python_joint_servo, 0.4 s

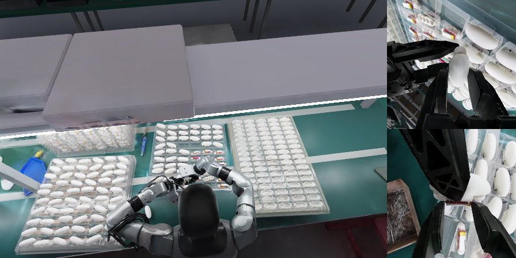R joints -81 -28 61 21 25 23 62, 286 56 96, -14 63 -77, 97 24 1, 32. L joints -57 79 -56 -29 33 -10 -40, 274 81 117, 44 -45 -78, -14 82 -56, 22. Camera -89 20 1079, 57 -3 -82, -9 -100 -3
right.servo_j([-1.406, -0.481, 1.065, 0.361, 0.431, 0.407, 1.074])
right.gripper.move(0.032)
left.servo_j([-1.001, 1.378, -0.986, -0.509, 0.582, -0.182, -0.701])
left.gripper.move(0.022)

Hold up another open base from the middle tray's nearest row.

right.gripper.move(0.021)
left.servo_j([-1.000, 1.367, -0.989, -0.511, 0.577, -0.165, -0.716])
left.gripper.move(0.016)
